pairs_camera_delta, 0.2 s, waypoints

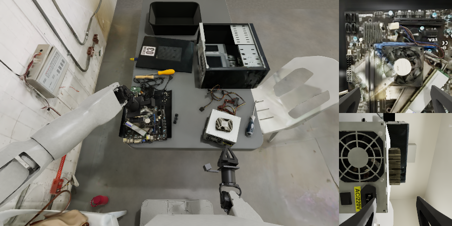R 260 167 768, 8 -88 47, 1 -47 -88, 48. L -141 8 864, 30 42 86, 6 89 -45, 85. Base. Head 0 62. Camera 855, 0 -47 -88

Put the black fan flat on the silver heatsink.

R: position x=+0 y=+0 z=+0 grip=+2 | L: position x=+9 y=+19 z=+24 rotation rx=-0.5 ry=+0.1 rz=-0.4 grip=+1
